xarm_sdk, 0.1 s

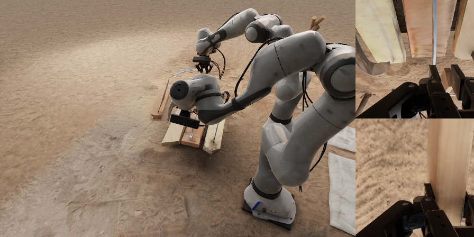R 581 -532 109, -10 0 -99, 99 6 -10, 26. L 408 94 280, 8 -65 -76, 100 10 2, 18. Camera 110 861 943, 34 -67 -66, -89 -45 -1
right.set_servo_cartesian([581.3, -532.5, 109.2, -174.1, -0.5, 93.6])
right.set_gripper_position(257)
left.set_servo_cartesian([407.6, 94.4, 279.5, 178.1, 40.6, 94.3])
left.set_gripper_position(175)

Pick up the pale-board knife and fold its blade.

right.set_servo_cartesian([581.1, -530.9, 120.1, -176.4, -0.2, 102.6])
right.set_gripper_position(5)
left.set_servo_cartesian([414.2, 85.1, 293.7, 177.6, 39.9, 91.6])
left.set_gripper_position(173)
